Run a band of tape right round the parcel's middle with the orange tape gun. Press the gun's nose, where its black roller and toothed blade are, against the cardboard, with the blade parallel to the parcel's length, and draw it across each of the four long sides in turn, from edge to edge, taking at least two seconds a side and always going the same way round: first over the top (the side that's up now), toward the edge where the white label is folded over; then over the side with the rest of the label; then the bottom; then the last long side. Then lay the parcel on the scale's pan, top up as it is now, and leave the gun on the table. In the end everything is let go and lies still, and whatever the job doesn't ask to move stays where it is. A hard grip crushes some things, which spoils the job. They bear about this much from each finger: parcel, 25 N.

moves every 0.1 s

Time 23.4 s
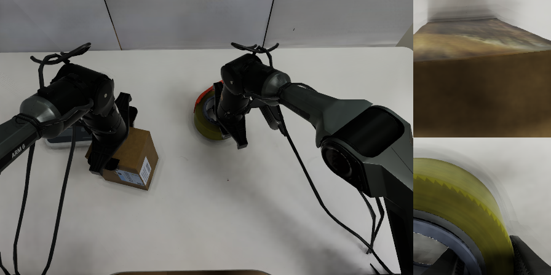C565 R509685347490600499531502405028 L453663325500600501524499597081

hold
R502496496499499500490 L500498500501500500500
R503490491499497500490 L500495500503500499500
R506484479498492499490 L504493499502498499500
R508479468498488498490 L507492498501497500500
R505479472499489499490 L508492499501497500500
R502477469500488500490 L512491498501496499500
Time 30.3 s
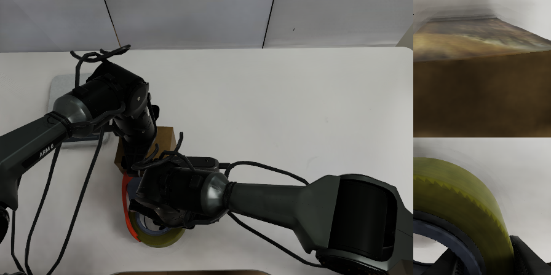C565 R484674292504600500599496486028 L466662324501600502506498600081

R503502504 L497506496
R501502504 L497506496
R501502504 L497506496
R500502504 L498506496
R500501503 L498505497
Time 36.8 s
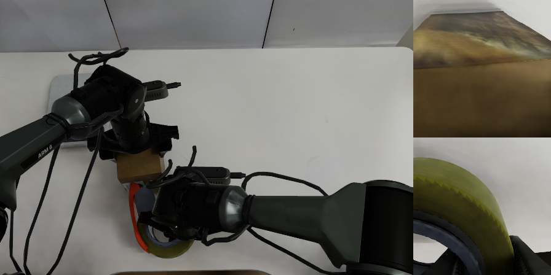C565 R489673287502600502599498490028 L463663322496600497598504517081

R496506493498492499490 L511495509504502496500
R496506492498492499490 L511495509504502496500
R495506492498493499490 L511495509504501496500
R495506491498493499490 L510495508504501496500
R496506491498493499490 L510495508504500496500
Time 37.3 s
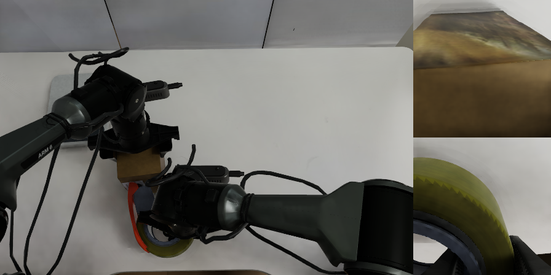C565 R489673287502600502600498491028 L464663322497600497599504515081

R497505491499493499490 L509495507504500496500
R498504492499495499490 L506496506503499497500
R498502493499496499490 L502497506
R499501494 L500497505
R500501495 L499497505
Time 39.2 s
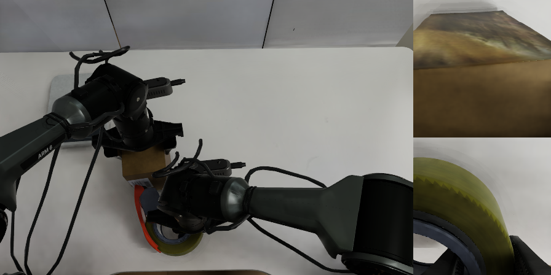C565 R493676289506600500600494500028 L466662323500600499599500516081

R497496514 L500502500
R500497513 L500504500
R501498511 L500504499
R503498510 L500505498
R505497508 L499506497
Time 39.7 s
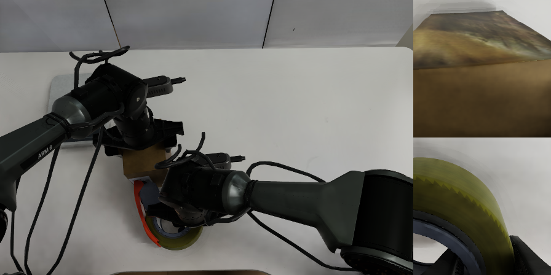C565 R493675292505600500600495501028 L467662324501600501599499516081

R504497507 L499506496
R503497506 L498506495
R501497506 L498506495
R501496506 L498506495
R501496506 L498506495
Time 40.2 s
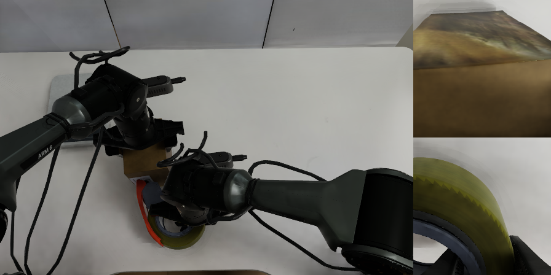C565 R494675293506600500600494502028 L467662324501600501599499516081

R500497505 L498506495
R499497504 L498505496
R499498504 L498504496
R498498503 L499503497
R498498503 L499503497
R498498503 L499502497
R498499502 L499502498
R498499502 L499502498
R498499502 L499502498
R499499502 L499502498
R499499502 L499501498
R499499502 L499501498
R502499502 L499501498
R505499502 L499501498
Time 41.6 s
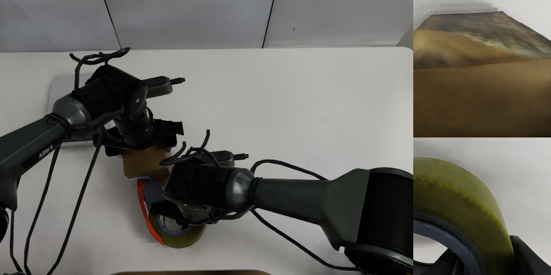C565 R494675293505600500600495501028 L467663325501600501599499516081

R507499502 L499501498
R509500503 L499501498
R511501503 L499501498
R512502503 L499501498
R513502503 L499501498
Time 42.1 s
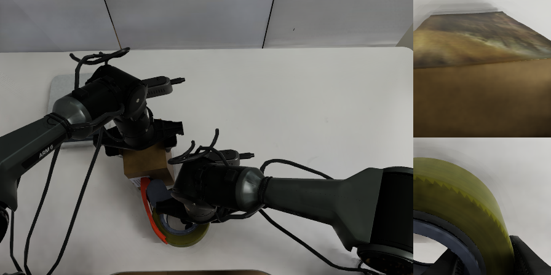C565 R496674293503600501600497502028 L467663325501600501599499516081

R514503503 L499501498
R515503503 L499501498
R515503503 L499501498
R515504502 L499501498
R515504502 L499500498
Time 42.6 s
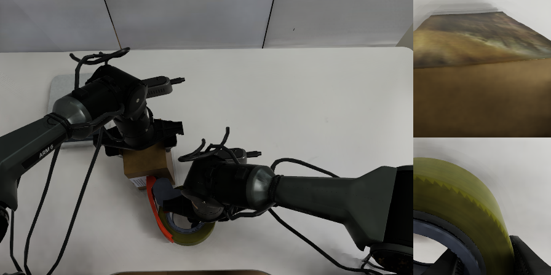C565 R499674294502600501600498502028 L467663325501600501599499516081

R516504502 L499500497
R516504503 L499500497
R516505503499501497490 L499500498
R516505503499502497490 L499501497
R516505502499502497490 L499500497
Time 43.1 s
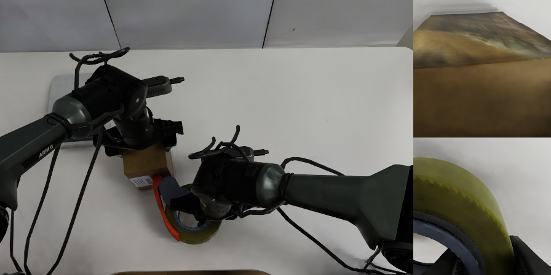C565 R502673295501600501600499502028 L466663325501600502598499517081

R517505502499502497490 L500500497
R517505502499502497490 L500500497
R517505502499502497490 L500500497
R516505502499502497490 L500500497
R516505502499502497490 L500500497
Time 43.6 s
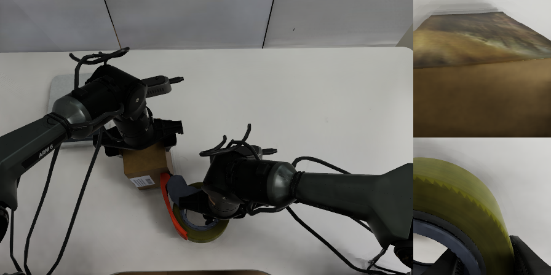C565 R506673295501600501600499502028 L466663325501600502598499518081

R516505502499501497490 L500500497
R516505502 L500500497
R516505500 L500500497
R517505497499502497490 L500500497499503501500
R519505490499502497490 L500497497499503501500
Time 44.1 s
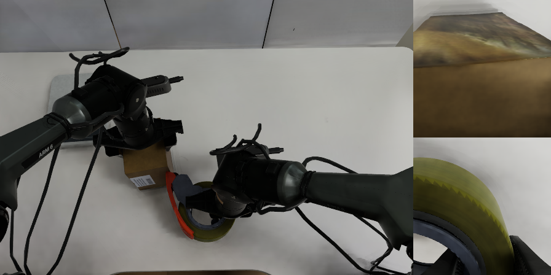C565 R509673296500600502600500503028 L466663325501600502598499519082

R519506483499502496490 L499494497499503501500
R507506472498501496490 L499494496499521501500
R493506462498499496490 L500495497500538501500
R491506465497495496490 L502495501501535500500
R484506468497494496490 L504494506503540498500
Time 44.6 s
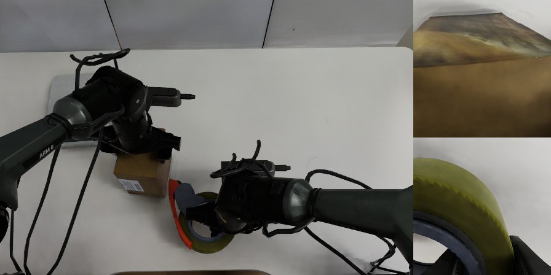C565 R509673289500600503600501495028 L465663322498600497599502488081

R477507472497494495490 L505493508504546498500
R483508477497495495490 L506493509504536497500
R484508481497494494490 L507493510505536496500
R487509485497494492490 L508493511505536496500
R486509487497494492490 L508493511505537496500
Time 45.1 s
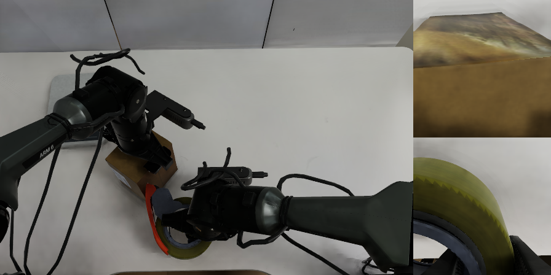C565 R497672286497600504600503495028 L465663321497600496577500436081

R489508488497494493490 L508493510505533496500
R492508490497493493490 L508493510504528496500
R494509492497494494490 L509493510504523496500
R496509492497494494490 L509493510504519496500
R497509492497494494490 L510493509504516496500
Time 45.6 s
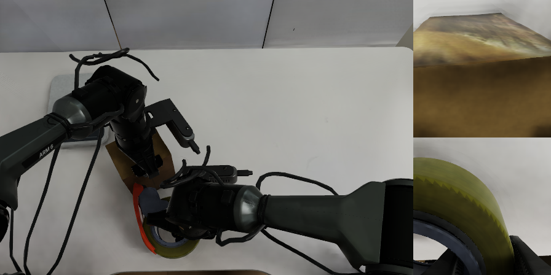C565 R492672287499600503600501495028 L464663321496600497549499413081

R498509492497493494490 L510493509504514496500
R498508491497493494490 L510492508504512496500
R501508492498493495490 L510493508504508495500
R503509493498494495490 L510493508504504495500
R504509492498494495490 L510493508503501496500
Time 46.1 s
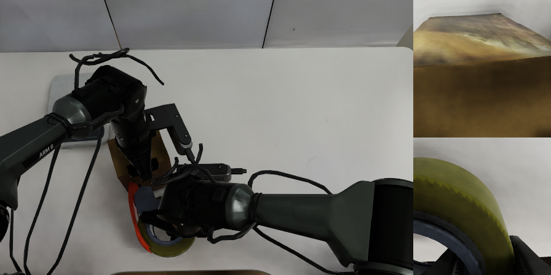C565 R489672288500600503600500495028 L464664321496600497536499407081

R504509492498494495490 L510493508504499496500
R505508492498494495490 L510492508504499496500
R505508492498494495490 L510493508503499496500
R505508492498494495490 L509493507503499496500
R505508492498494495490 L506495505503499497500
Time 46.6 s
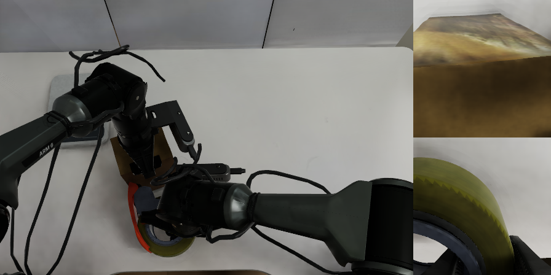C565 R489673288500600503600500496028 L467662322499600498537498407081

R505507492498494495490 L502497503
R504505494498496497490 L500498503
R503502495499497498490 L499498503
R502501495 L498498502
R502501496 L498498502
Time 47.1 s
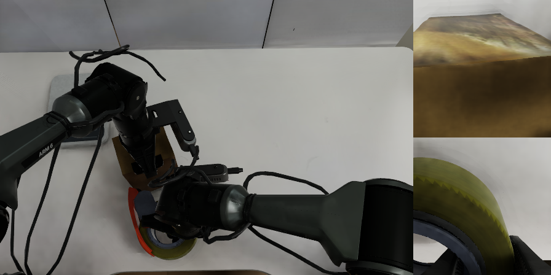C565 R490674287502600502600498500028 L467662323500600499537499407081

R502501497 L498499501
R502501498 L498500501
R502501498 L498500501
hold
hold
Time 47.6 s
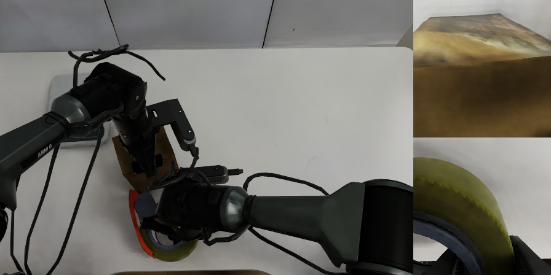C565 R490675286503600502600497500028 L467662323500600499537499407081

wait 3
R503499504
R506499509
R504499514 L500501499
R500498517
R497498517
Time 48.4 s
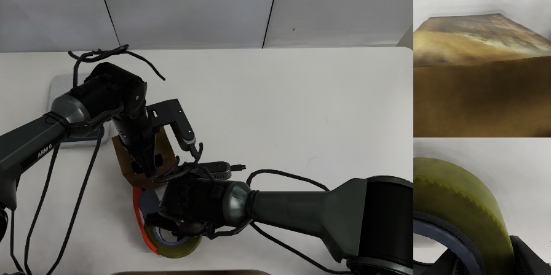C565 R492675289504600501600496501028 L467662323500600499537499407081

R495498514
R497499513 L500503500
R499500512 L500504500
R499500510 L500504499
R501500509 L499505498
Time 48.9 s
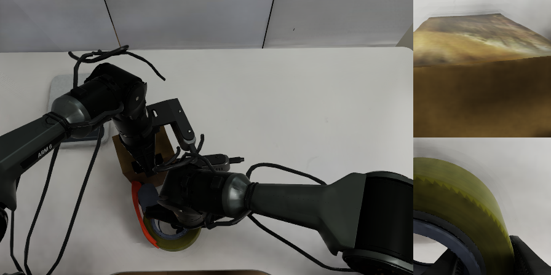C565 R492675292504600501600496502028 L467662323500600501537500407081

R503500508 L499506498
R503500508 L499505498
R502499507 L500504497
R501499506 L499504497
R500498505 L499504497
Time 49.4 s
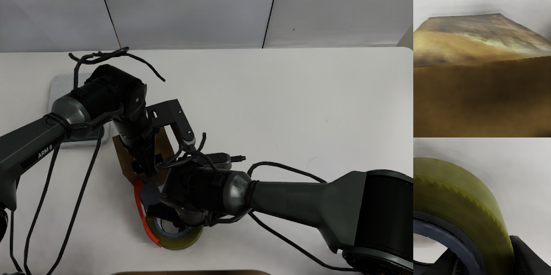C565 R493675292505600501600495502028 L467663323500600501537501407081

R499498506 L499503497
R499498506 L500502498
R499498505 L500502498
R499498504 L500502498
R499498503
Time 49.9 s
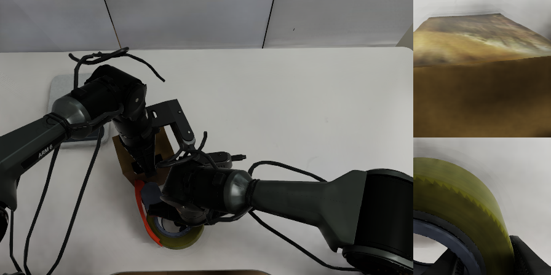C565 R493675293505600500600495502028 L467663324501600501537501407081

R499498503
R499498503
R499498503
R502499504
R506499506
R509499507
R510501507
R510502507
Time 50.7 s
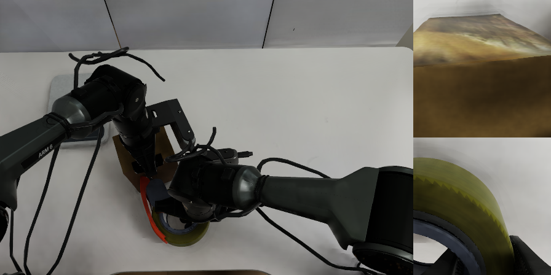C565 R496674294504600500600496502028 L467663324501600501537501407081

R510502507
R511503507
R511503507 L500501498
R511503506 L499501498
R511503506 L499501498
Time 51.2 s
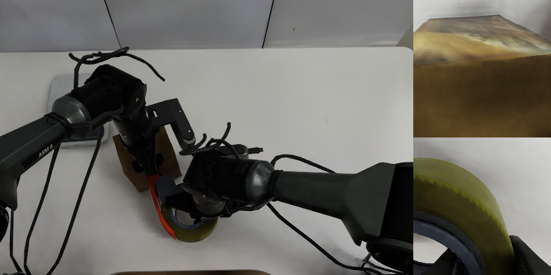C565 R501674296504600500600496501028 L467663324501600502537501407081

R511503506 L499501498
R511503506 L499501498
R510503506 L499500498
R510503506 L499500498
R510503506 L499500497
